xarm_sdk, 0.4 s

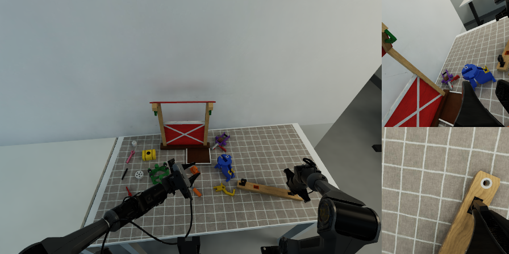R 234 -426 65, 7 -25 -96, -97 -23 -1, 8. L 265 11 239, 58 -78 -23, -75 -39 -54, 34. Camera -101 43 889, 67 -4 -75, -6 -100 0
right.set_servo_cartesian([234.0, -426.5, 65.4, -179.3, -15.3, -76.9])
right.set_gripper_position(66)
left.set_servo_cartesian([264.9, 10.6, 239.2, -113.4, -53.8, -124.4])
left.set_gripper_position(289)

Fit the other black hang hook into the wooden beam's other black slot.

right.set_servo_cartesian([235.7, -426.6, 65.5, -179.7, -14.9, -102.5])
right.set_gripper_position(0)
left.set_servo_cartesian([265.0, 12.0, 235.4, -114.5, -53.2, -123.1])
left.set_gripper_position(285)
